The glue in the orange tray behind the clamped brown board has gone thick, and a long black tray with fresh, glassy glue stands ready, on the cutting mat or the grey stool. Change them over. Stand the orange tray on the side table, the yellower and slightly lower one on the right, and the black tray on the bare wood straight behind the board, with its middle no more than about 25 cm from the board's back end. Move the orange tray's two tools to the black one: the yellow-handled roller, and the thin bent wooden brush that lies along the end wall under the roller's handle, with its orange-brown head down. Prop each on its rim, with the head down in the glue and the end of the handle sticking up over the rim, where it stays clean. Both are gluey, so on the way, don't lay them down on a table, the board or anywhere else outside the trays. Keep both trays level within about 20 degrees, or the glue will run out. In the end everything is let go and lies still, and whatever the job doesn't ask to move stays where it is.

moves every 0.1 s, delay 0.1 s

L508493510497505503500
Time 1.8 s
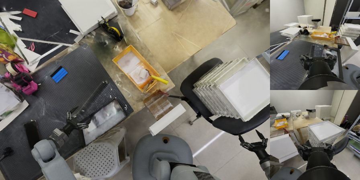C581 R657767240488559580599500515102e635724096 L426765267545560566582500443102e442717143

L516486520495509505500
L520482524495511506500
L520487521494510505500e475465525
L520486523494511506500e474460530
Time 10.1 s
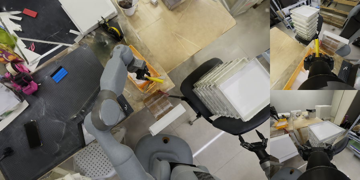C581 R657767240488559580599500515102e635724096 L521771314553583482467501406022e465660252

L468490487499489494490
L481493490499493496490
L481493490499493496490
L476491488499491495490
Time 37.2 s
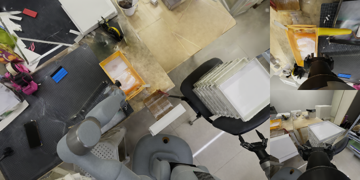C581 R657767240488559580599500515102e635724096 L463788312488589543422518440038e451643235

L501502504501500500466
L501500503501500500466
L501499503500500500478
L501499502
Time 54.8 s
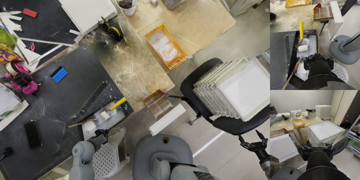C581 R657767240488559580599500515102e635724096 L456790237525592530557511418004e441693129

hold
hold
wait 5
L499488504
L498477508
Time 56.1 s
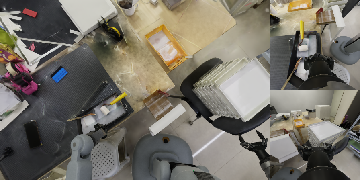C581 R657767240488559580599500515102e635724096 L456783247525592529555511418004e436693137

L501499536
L502500537
L500500526
L503500525
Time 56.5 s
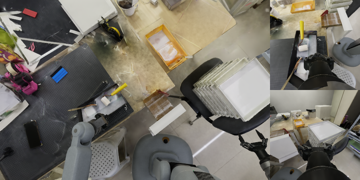C581 R657767240488559580599500515102e635724096 L457782262525592529555511417004e429694153

L509501530500500499497
L512498537e488487540
L506500525e492487528
L508501522501500501497
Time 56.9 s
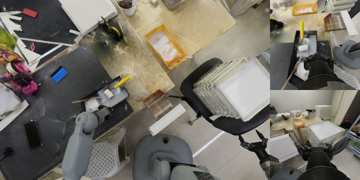C581 R657767240488559580599500515102e635724096 L462782272526592529555511417004e426691165

L515501525
L521497531501501500497
L512499522
L513500519
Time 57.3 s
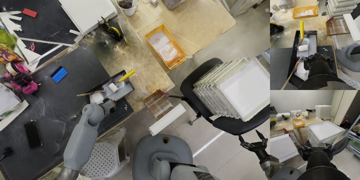C581 R657767240488559580599500515102e635724096 L469783282527592529554511417004e424686178

L520500523500500501497
L526497526
L515499518
L516500516
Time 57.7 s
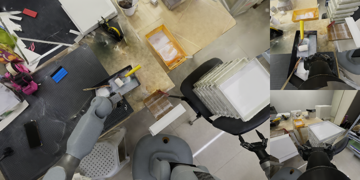C581 R657767240488559580599500515102e635724096 L478783290526592528553511416004e424677193

L523500519
L529498521
L518499515
L519498515
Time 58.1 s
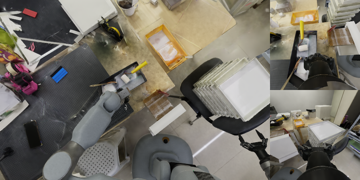C581 R657767240488559580599500515102e635724096 L489783296526592528553510416004e429668209

L525498518
L531496520
L520497515
L520499514
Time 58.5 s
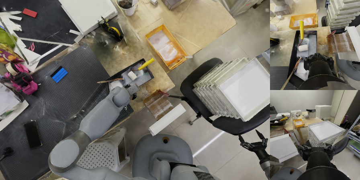C581 R657767240488559580599500515102e635724096 L499783301526592528553510416004e434664219

L525500516e521485530
L533497518e526482534
L520497515
L519500514
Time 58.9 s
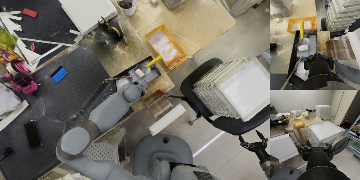C581 R657767240488559580599500515102e635724096 L511783305526592528553510416004e441660230

L522502514
L525500514e524488524
L518500513e524485520
L509499511
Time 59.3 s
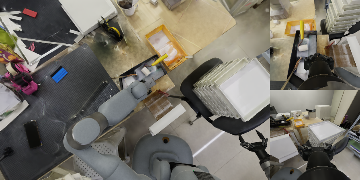C581 R657767240488559580599500515102e635724096 L521784308526592527553510416004e449658239

L504503510
L503506508
L504506507e514493510
L503503508e514491510
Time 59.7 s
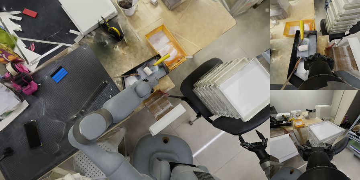C581 R657767240488559580599500515102e635724096 L524787309526593527553510416004e453657243

L500502508
L499503509
L501504507
L502503507e509496506
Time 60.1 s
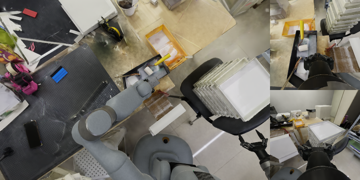C581 R657767240488559580599500515102e635724096 L525790310526593528553510416004e458655246

L502500507e508495504
L499498505
L497498505
L498498505
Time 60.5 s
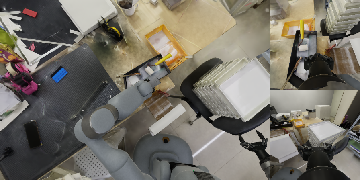C581 R657767240488559580599500515102e635724096 L526790311526592528553511416004e459654247

L498498504
L498498504
L498498504
L499499504
L499499502
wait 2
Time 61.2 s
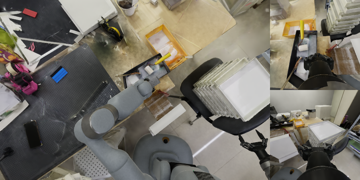C581 R657767240488559580599500515102e635724096 L525790312526592529554511416004e459654247

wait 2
L500500500500500500523
L500500500500500500523
L500501499500500500517
L499503498499500500505
